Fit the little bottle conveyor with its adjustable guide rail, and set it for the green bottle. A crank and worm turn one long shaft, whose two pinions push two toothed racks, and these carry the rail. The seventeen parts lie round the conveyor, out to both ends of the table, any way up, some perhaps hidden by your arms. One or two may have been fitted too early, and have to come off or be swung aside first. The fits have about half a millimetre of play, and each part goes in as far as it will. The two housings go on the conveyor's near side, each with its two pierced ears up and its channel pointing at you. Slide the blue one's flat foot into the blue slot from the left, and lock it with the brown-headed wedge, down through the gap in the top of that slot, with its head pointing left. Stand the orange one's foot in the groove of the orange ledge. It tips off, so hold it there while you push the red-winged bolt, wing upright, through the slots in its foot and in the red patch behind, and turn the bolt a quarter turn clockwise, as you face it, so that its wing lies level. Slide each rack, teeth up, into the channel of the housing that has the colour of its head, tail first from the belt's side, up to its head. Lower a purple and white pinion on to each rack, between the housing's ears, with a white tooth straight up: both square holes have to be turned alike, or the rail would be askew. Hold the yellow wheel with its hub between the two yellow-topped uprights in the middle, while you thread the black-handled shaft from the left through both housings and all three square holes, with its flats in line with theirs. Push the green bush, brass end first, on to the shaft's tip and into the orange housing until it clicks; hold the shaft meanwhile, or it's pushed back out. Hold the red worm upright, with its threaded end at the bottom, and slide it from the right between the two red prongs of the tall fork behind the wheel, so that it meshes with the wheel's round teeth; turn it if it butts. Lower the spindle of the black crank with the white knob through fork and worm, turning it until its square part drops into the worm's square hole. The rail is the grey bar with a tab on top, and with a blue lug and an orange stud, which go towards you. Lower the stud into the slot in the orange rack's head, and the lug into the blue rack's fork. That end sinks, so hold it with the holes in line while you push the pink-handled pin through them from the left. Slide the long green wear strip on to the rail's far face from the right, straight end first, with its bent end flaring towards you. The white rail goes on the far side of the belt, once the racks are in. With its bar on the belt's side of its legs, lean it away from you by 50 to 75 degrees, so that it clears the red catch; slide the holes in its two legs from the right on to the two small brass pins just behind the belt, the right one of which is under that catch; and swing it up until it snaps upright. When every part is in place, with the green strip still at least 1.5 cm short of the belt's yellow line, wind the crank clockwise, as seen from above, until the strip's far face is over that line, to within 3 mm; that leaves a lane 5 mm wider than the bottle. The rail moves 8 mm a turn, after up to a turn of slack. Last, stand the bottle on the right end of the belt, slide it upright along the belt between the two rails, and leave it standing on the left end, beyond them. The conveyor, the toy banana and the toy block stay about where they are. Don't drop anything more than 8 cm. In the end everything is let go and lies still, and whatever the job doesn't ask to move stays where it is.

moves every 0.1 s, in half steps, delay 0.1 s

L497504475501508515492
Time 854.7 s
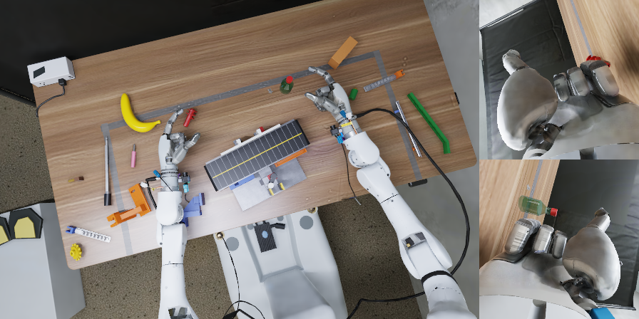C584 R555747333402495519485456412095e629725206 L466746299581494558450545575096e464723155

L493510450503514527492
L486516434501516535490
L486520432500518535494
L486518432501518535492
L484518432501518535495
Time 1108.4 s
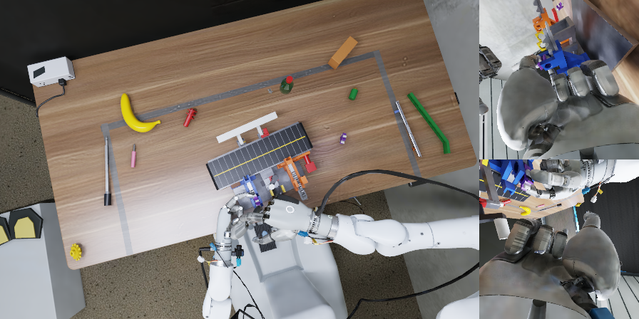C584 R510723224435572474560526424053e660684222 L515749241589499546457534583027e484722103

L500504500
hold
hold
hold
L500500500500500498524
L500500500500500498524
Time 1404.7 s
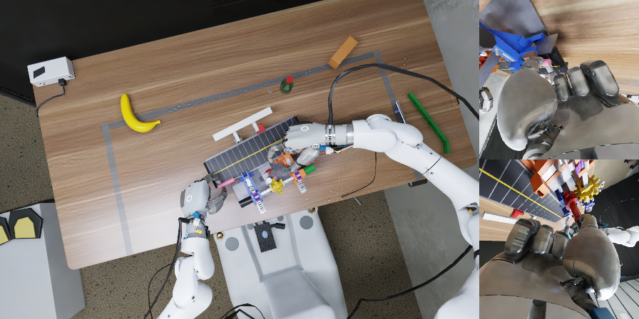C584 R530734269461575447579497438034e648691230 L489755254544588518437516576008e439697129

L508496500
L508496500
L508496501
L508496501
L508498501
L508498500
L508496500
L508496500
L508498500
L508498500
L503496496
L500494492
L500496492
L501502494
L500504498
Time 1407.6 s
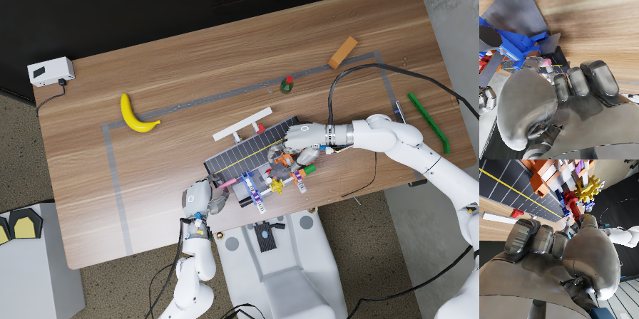C584 R530734269461575447579497438034e649690230 L490754254544588518438516576008e439697129

hold
hold
hold
R527506507502514498500
R557514513507530497500
R552516506505522497500
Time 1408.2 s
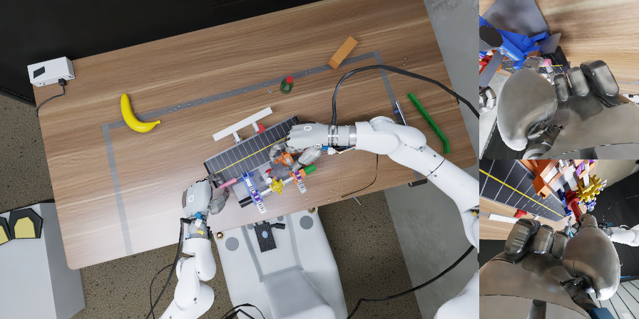C584 R533734270457576451574499433034e652689228 L490754254544588518438516576008e440698129

R553520500505520497500
R558518507509530498500
R550518505505522495500
R549520497503520496500
R558516507507530497500
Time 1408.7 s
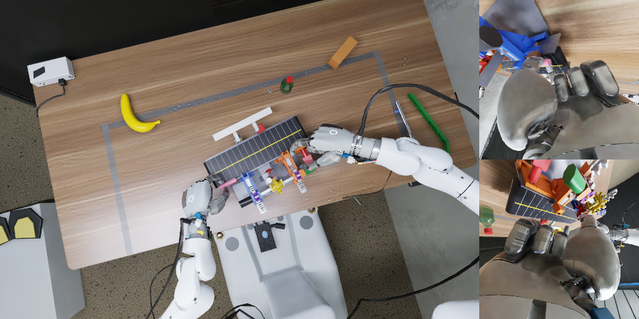C584 R547737273449579467556502417034e666679216 L490754254544588518437516576008e440698129

R550518503505522495500
R549520497505520497500
R558516507506530499500
R557524501505526497500e524508427
R572532497505534497500e529504412
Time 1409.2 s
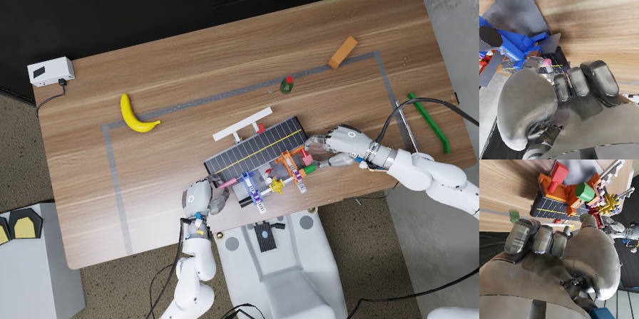C584 R556739277446582481541506409034e671675206 L490754254544588518437516576008e440698129

R589534503507544495500e534520386
R581530501505538497500e531530392
R599532505507546495500e531546369
R614534512507552495500e527552361
R589528505503538496500
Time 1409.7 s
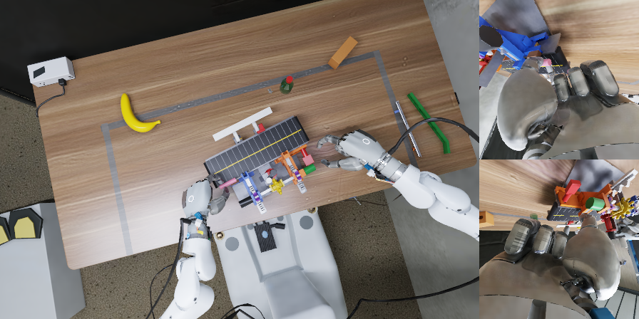C584 R567743279445583498521512403034e675680192 L490754254544588518437516576008e440698129

R567524499502530498500
R558514507509530498500e501526433
R544514502504522499500e500522449
R544512502504522501500
R559510513508530500500
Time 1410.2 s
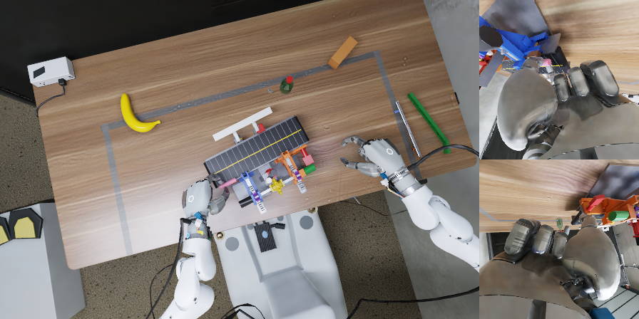C584 R584748281448584516495516401034e676687173 L490754254544588518437516576008e440698129

R546514507504524499500
R542516502504524499500
R553514508508530500500
R540516504504522501500
R540516504504522499500
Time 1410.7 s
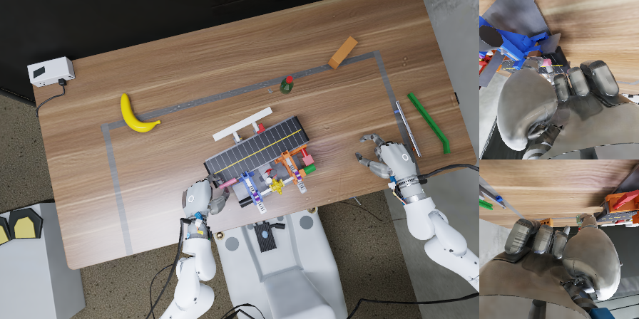C584 R597751284456583533472522407034e675691165 L490754254544588518437516576008e440698129

R557512513509530498500
R539512507504522501500
R537512507506522501500
R554510514509530498500
R541514508504522499500
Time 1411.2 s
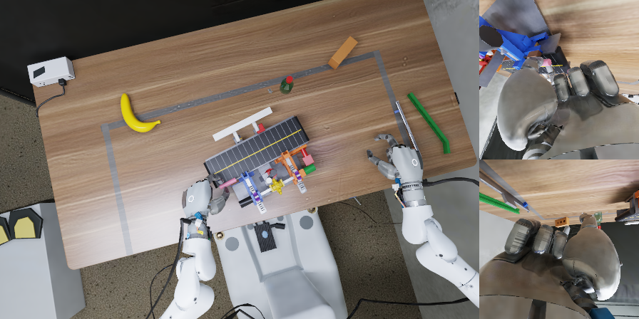C584 R610754287466582547453528416034e672696160 L490754254544588518437516576008e440698129

R539510509506522501500
R558512515509530498500
R543514510506524499500
R539512511506524499500
R556514515508530500500
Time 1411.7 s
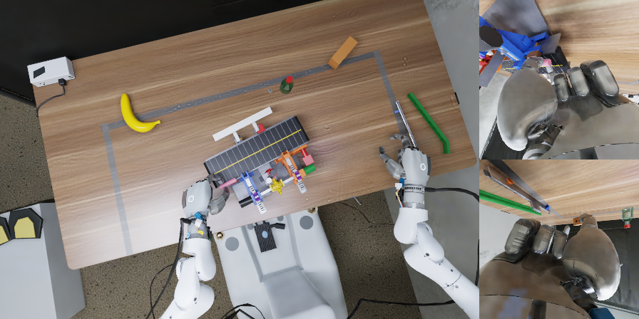C584 R622757289478579557437533430034e666704157 L490754254544588518437516576008e440698129

R541514512506522501500
R542512512506524499500
R558512515509532498500
R541512512506522499500
R534510515506520499500
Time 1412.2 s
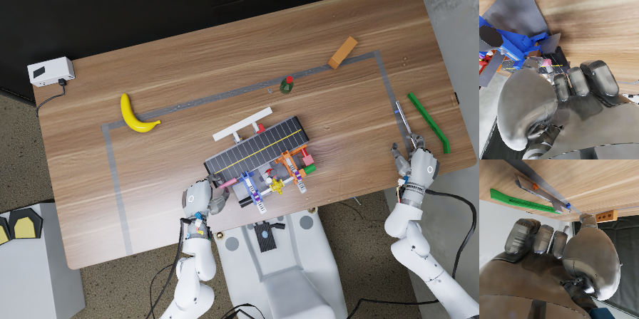C584 R635761292495576565422538450034e657714157 L490754254544588518437516576008e440698129

R542510514506522499500
R541514512506522501500
R525506509504514501500e463528501
R514512513502510500500e467524504
R513514515502508500500
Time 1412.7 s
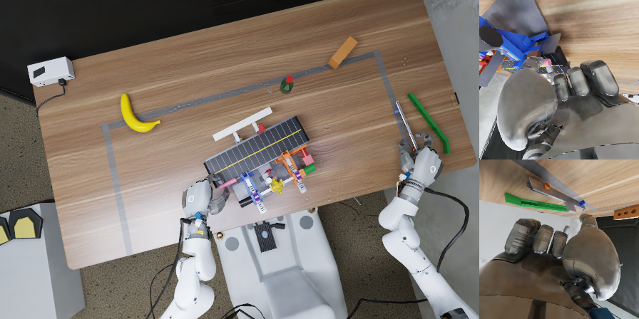C584 R643763295505573568416540463034e650721159 L490754254544588518437516576008e440698129

R512514514
R506510513502502500500
R506510511500504500500
R506510509e477514504
R506510509502504500500e475516503
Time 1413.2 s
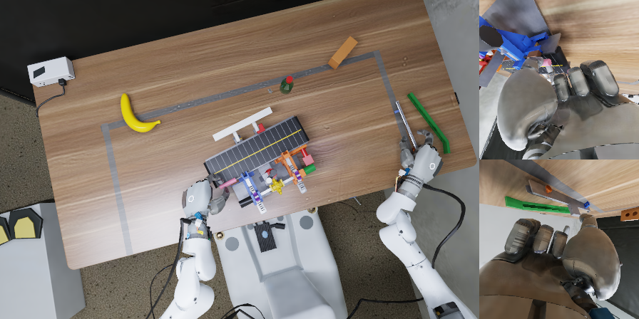C584 R645766297507572569416541466034e647723161 L490754254544588518437516576008e440698129

R509512508
R505506507
hold
hold
hold
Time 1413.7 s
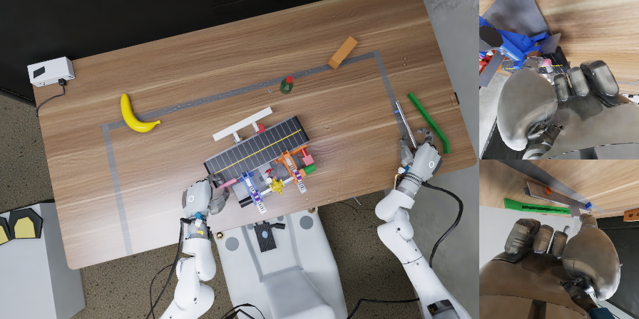C584 R646767299508572569415541467034e644725162 L490754254544588518437516576008e440698129

hold
R501510506500500498500
R504518511
R504520513501500496500
R502514511
R500510508
R500508508e483510503
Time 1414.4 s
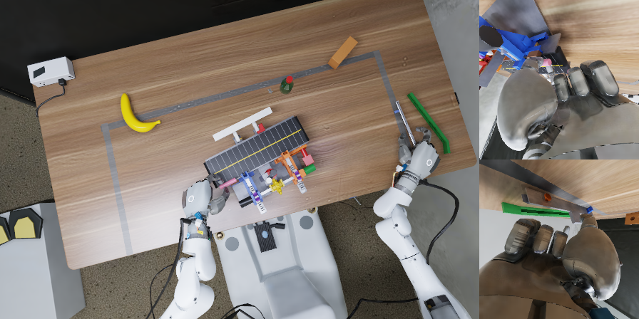C584 R647771301510571569416543468034e643726164 L490754254544588518437516576008e440698129

R500508510e481510503
R504512511
R504508511
R503504507500500498465
R502500502500500498465
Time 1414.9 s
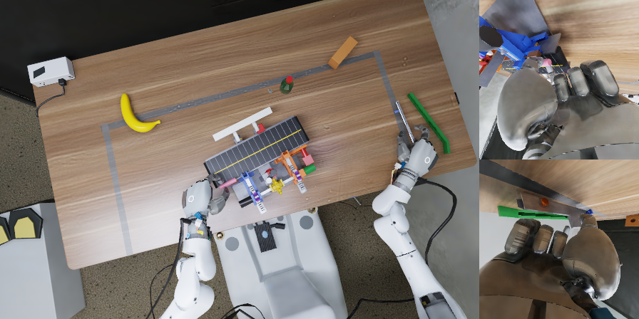C584 R647773303510571569416543468008e640728166 L490754254544588518437516576008e440698129

R500500500500500498492
hold
hold
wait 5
R496470499
R490440498498498502496
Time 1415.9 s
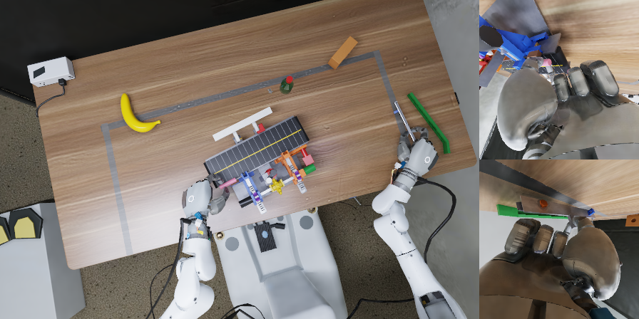C584 R647772303511572569416543468006e642726165 L490754254544588518437516576008e440698129

R452420493497482504496
R423418485495468503496
R421438479494468501496
R434452481494474501496
R438458484494476501496
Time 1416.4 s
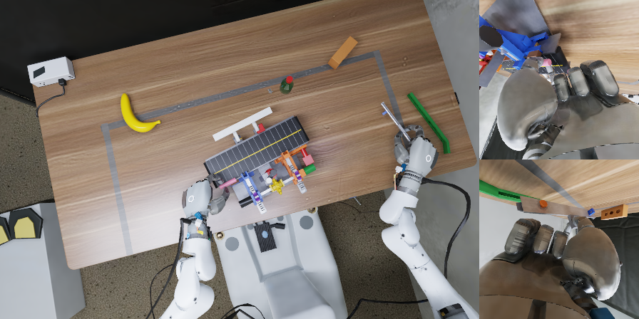C584 R633758300496575566422539451006e650721161 L490754254544588518437516576008e440698129

R459466492496484501496
R459466492496484501496
R449462490496480501496
R437452488496476501496
R457466492498484502496
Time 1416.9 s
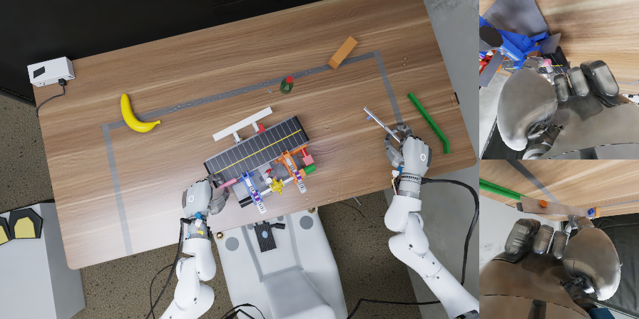C584 R620751297484579559432534436006e658715161 L490754254544588518437516576008e440698129

R457466492498484502496
R447464488495480503496
R435452488495476503496
R456464494498482502496
R454466493498482502496
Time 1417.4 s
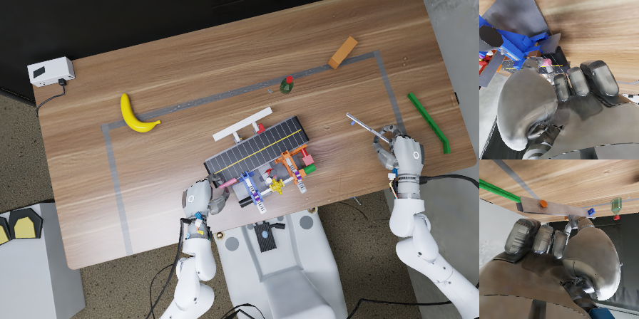C584 R607744294473581552442529424006e663709162 L490754254544588518437516576008e440698129

R445466490496480501496
R431458487495476503496
R454468493498482502496
R454470493498482502496
R441472489496478501496
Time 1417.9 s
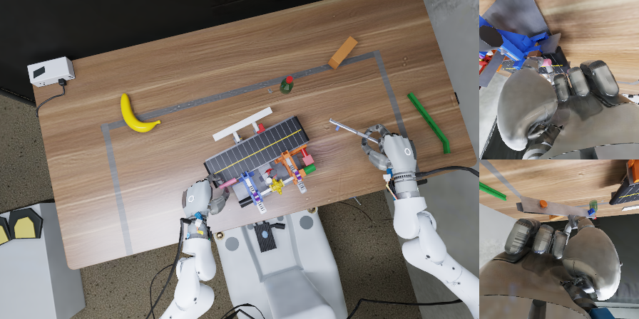C584 R595738292464583542455524414006e667705166 L490754254544588518437516576008e440698129

R427464488495474503496
R456470496500484502496
R456472496500484502496
R439478490495478503496
R427472488495474503496
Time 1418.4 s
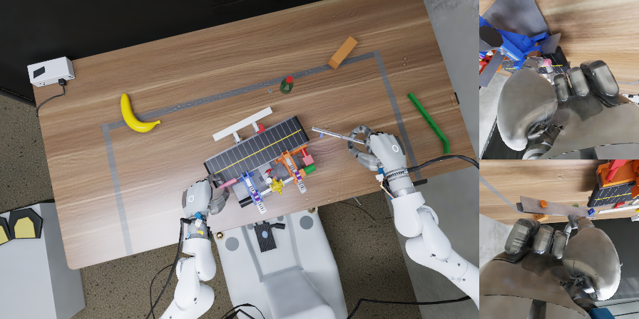C584 R581735288456584531470518406006e669702172 L490754254544588518437516576008e440698129

R429474490497474504496
R427478488495472503496
R430484491493474503496
R430484493495474503496
R426486492495474503496
